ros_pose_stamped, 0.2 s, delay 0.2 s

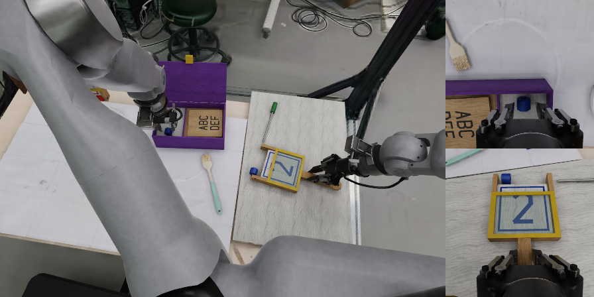R 393 -41 20, 8 51 -85, 99 -17 -1, 22. L 463 422 69, 14 2 -99, -10 99 0, 35. Camera 6 173 872, 46 7 -88, 15 -99 0
right_pose: {position: {x: 0.3927, y: -0.0409, z: 0.0203}, orientation: {x: -0.737, y: -0.619, z: -0.205, w: 0.177}}
right_gripper: {position: 0.0219}
left_pose: {position: {x: 0.4629, y: 0.4224, z: 0.0692}, orientation: {x: -0.051, y: 0.996, z: 0.005, w: 0.069}}
left_gripper: {position: 0.0354}

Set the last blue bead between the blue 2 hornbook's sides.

right_pose: {position: {x: 0.3925, y: -0.0408, z: 0.0202}, orientation: {x: -0.737, y: -0.619, z: -0.205, w: 0.176}}
right_gripper: {position: 0.0000}
left_pose: {position: {x: 0.4652, y: 0.4214, z: 0.0597}, orientation: {x: -0.051, y: 0.996, z: 0.003, w: 0.070}}
left_gripper: {position: 0.0314}
